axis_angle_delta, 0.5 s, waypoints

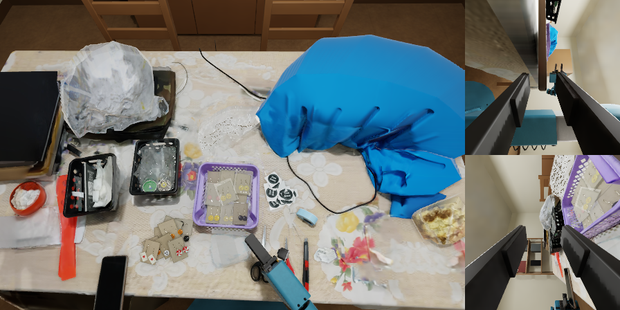R 410 -31 149, 77 64 0, 0 0 -100, 40. L 204 400 6, 58 -82 0, 0 0 100, 29. Camera 369 -3 766, 40 4 -92, 3 -100 -3

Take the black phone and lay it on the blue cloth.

right position: 0.0 0.0 0.0; rotation: 0.87 0.20 0.44 0.1
left position: 2.5 -3.6 0.1; rotation: -0.97 -0.24 0.00 0.2; gripper: 0.0
